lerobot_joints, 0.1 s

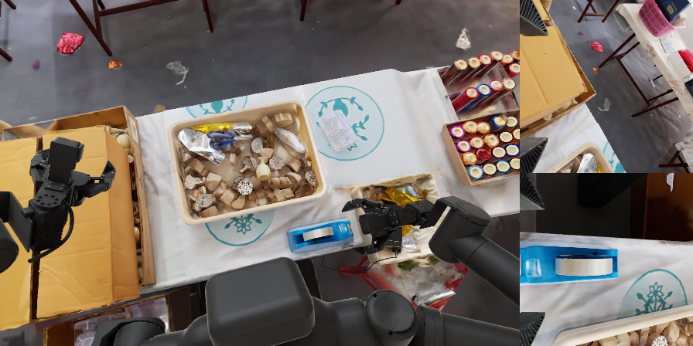R joints 115 -65 -83 -137 -22 1 51, 197 -287 137, -2 52 -85, 100 4 0, 108. L joints 38 94 73 -127 128 73 50, 443 347 406, 74 6 -67, -29 -87 -40, 107. Camera 142 -19 1119, 26 -4 -96, -16 -99 0
{"right_j1.pos": 114.6, "right_j2.pos": -65.0, "right_j3.pos": -82.5, "right_j4.pos": -137.2, "right_j5.pos": -22.0, "right_j6.pos": 1.0, "right_j7.pos": 50.6, "right_grip.pos": 100, "left_j1.pos": 38.3, "left_j2.pos": 94.4, "left_j3.pos": 73.2, "left_j4.pos": -127.2, "left_j5.pos": 128.0, "left_j6.pos": 72.7, "left_j7.pos": 49.9, "left_grip.pos": 99}

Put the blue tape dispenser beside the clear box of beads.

{"right_j1.pos": 115.8, "right_j2.pos": -69.2, "right_j3.pos": -79.8, "right_j4.pos": -137.3, "right_j5.pos": -20.3, "right_j6.pos": 3.7, "right_j7.pos": 46.3, "right_grip.pos": 100, "left_j1.pos": 38.3, "left_j2.pos": 94.4, "left_j3.pos": 73.2, "left_j4.pos": -127.2, "left_j5.pos": 128.0, "left_j6.pos": 72.7, "left_j7.pos": 49.9, "left_grip.pos": 100}
